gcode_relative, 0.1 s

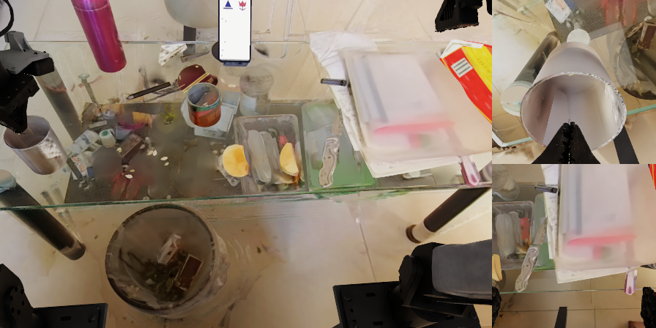R 275 -331 307, 48 -3 -88, -3 -100 1, 94. L 300 315 107, -4 0 -100, -35 -94 1, 3. Camera -82 0 558, 54 -8 -84, -8 -100 5

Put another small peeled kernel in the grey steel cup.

T2 G91 G1 X-0.7 Y0.9 Z-8.1 A0.0 B0.0 C0.0 S0.0
